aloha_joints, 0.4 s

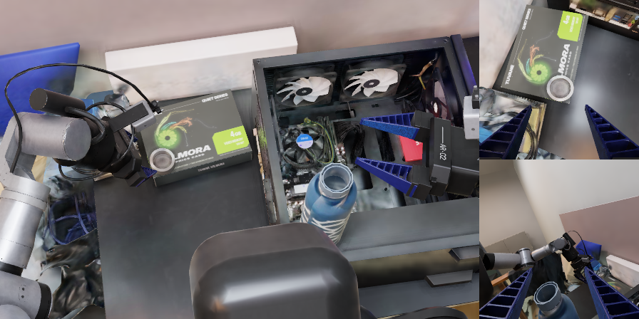R joints 9 -60 -39 -121 -149 63 -130, 307 -204 488, 39 92 8, 88 -35 -32, 75. L joints -53 37 -24 -70 69 75 136, 511 121 121, 22 -50 -84, -93 -37 -2, 77. Camera -70 30 1332, 41 -7 -91, -16 -99 0
[-0.930, 0.646, -0.426, -1.219, 1.202, 1.311, 2.372, 0.75, 0.151, -1.039, -0.680, -2.110, -2.601, 1.103, -2.272, 0.73]

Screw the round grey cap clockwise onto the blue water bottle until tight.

[-0.966, 0.628, -0.441, -1.156, 1.209, 1.329, 2.414, 0.74, 0.123, -1.021, -0.650, -2.111, -2.615, 1.103, -2.288, 0.72]
